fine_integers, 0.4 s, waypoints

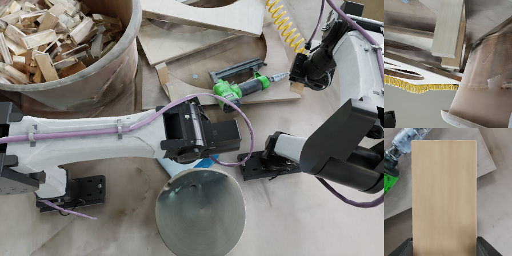R 203 -415 158, 21 -10 -97, -49 -87 -1, 34. L 141 -39 211, 77 6 -64, -22 96 -19, 69. Camera -99 -48 697, 35 -5 -94, -15 -99 0
20326,-41478,15759,29766,-7736,3589,3446,14081,-3925,21150,-3571,22339,-924,6873

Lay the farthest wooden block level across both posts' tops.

24366,-31220,17581,31107,-3575,3348,2206,10151,-2475,21252,-2964,23901,-3418,6940
